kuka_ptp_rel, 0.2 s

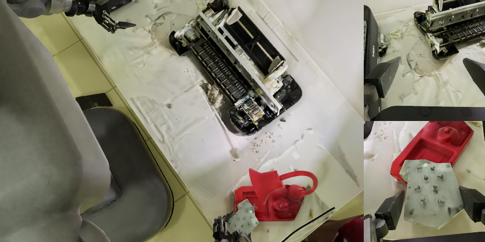R joints -106 39 23 97 45 -1 0, 281 -356 57, 64 20 -74, 22 -97 -7, 75. L joints 117 -55 -45 -115 -27 4 11, 298 337 185, 79 -21 -58, -26 -96 -2, 88. Camera 168 -204 1103, 10 19 -98, 87 -49 0

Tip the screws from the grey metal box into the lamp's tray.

R: PTP_REL {A1 0.05, A2 -0.96, A3 0.43, A4 1.47, A5 1.08, A6 -3.13, A7 0.98}
R: GRIP(33.0)
